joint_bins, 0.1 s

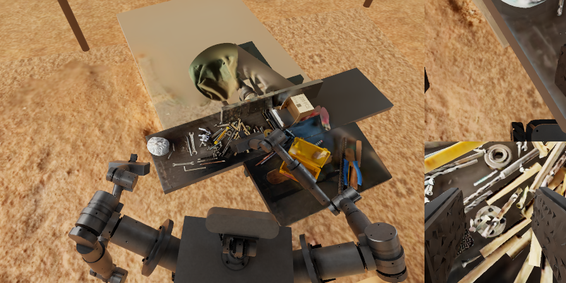R joints 144 -94 -113 -75 27 69 19, 587 0 65, 56 36 -75, 53 -85 -2, 38. L joints 94 111 -86 -137 6 94 -13, 365 447 119, 56 1 -83, 2 -100 0, 78. Camera -171 41 1240, 53 6 -85, 11 -99 0

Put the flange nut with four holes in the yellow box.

129 127 128 128 128 129 129 125 128 128 128 128 128 128 128 255
